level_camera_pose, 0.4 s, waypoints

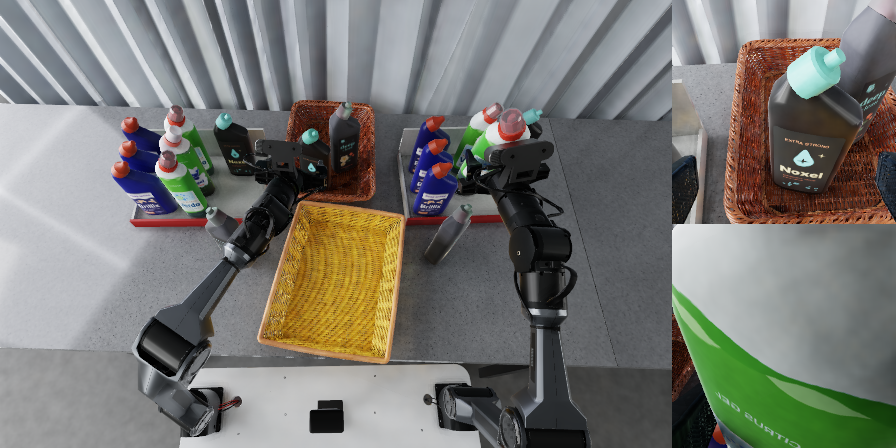R 280 562 417, -8 30 95, 98 -15 13, 62. L -84 707 491, 10 52 85, 99 -1 -11, 99. Camera 926, 1 90 44, 100 -1 0
R570641354492530595598485513062 L479677373510552585599499489099

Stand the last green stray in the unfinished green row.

R583651362481537591597491524021 L486682379512549586599501485100
